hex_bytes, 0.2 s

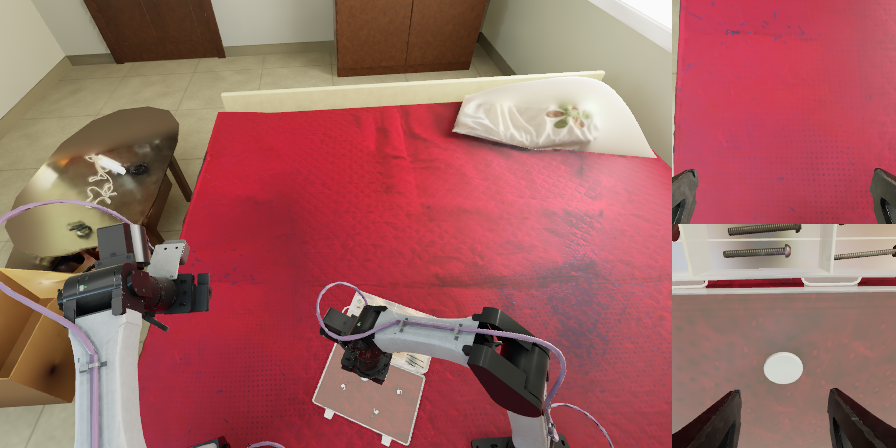R 44 858 259, 0 100 -1, 92 -1 -38, 44. L -316 590 323, -1 89 46, 100 -1 5, 90. Camera 907, -2 76 64, 100 3 0

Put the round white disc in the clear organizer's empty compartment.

7F77F980D800800800843800800800800800800000
